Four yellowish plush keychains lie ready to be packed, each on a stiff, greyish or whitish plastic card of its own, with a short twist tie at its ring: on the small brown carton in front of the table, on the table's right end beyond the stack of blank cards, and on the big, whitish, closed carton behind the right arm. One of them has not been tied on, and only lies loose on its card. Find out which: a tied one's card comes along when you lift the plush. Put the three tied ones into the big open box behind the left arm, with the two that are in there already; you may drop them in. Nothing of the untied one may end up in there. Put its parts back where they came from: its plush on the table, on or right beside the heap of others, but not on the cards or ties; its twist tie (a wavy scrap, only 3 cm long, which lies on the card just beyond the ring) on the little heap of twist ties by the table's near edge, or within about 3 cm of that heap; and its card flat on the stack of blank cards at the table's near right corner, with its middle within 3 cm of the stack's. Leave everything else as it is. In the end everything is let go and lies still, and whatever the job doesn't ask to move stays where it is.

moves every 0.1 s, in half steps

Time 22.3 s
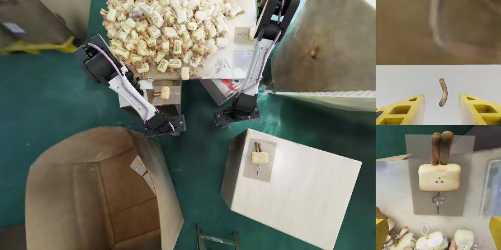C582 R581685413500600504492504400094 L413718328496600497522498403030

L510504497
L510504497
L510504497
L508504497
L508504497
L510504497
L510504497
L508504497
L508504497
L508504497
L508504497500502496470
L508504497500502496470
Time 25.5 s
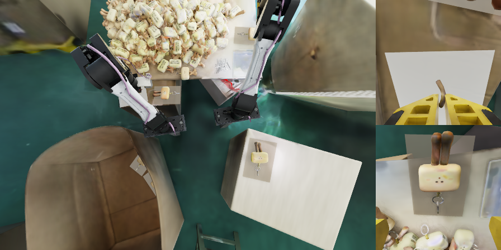C582 R581685413500600504492504400094 L414707329498600497520498402005

hold
hold
hold
L516486506496508500496
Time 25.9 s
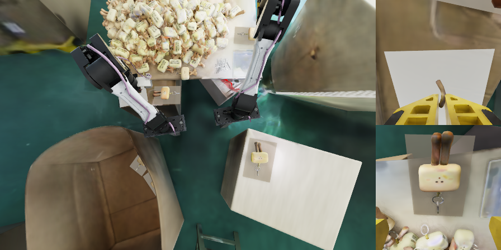C582 R581685413500600504492504400094 L414707328497600497520497402005

L531470511490516501496
L572464527486530497496
L605462540487542493496
L634472543485548486496
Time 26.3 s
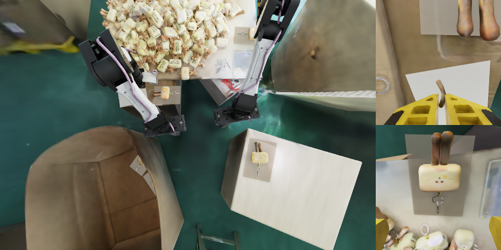C582 R581685413500600504492504400094 L426702334496600493501493400005

L649478539483550484496
L655482537485548485496
L659484540489546485496
L659488536491544485496
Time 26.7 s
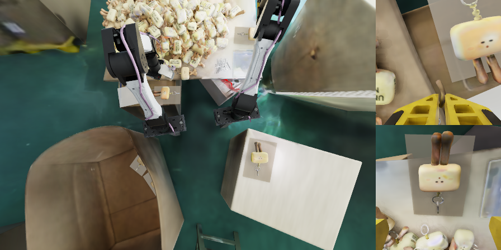C582 R581685413500600504492504400094 L450697344497600491470491405005

L659494534491542485496
L658500528491540487496
L658502524491538489496
L659502522493538489496
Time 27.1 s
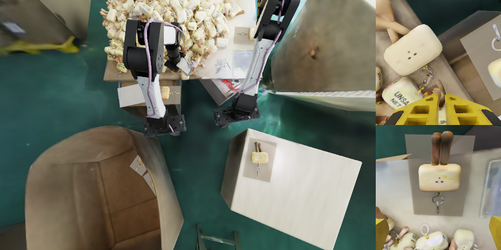C582 R581685413500600504492504400094 L477695352499600493445494417005

L659504520495536491496
L659506520499536492496
L657510519501534492496
L656514525505534492496
